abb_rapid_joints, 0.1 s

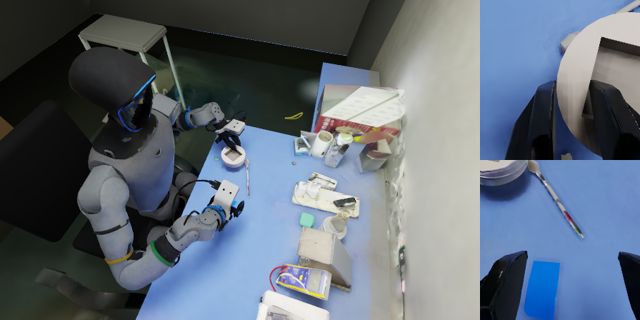R joints -35 -35 34 -27 32 51 32, 235 24 116, 16 80 -58, 98 -21 -3, 57. L joints 15 22 28 -48 33 74 -75, 175 251 68, 59 -14 -80, -23 -97 0, 21. Camera 341 -273 782, -16 54 -82, 96 29 1
T_ROB_R: MoveAbsJ [-35.5,-35.3,34.5,-27.1,32.3,51.4,32.1], vmax, fine, tool0;
T_ROB_R: g_MoveTo 57.5;
T_ROB_L: MoveAbsJ [15.1,22.5,27.6,-48.0,32.9,73.7,-74.7], vmax, fine, tool0;
T_ROB_L: g_MoveTo 20.5;

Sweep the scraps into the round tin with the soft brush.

T_ROB_R: MoveAbsJ [-39.4,-32.7,37.4,-22.8,30.5,49.2,34.0], vmax, fine, tool0;
T_ROB_R: g_MoveTo 50.7;
T_ROB_L: MoveAbsJ [17.0,22.2,32.7,-45.8,31.4,72.2,-75.9], vmax, fine, tool0;
T_ROB_L: g_MoveTo 0.0;
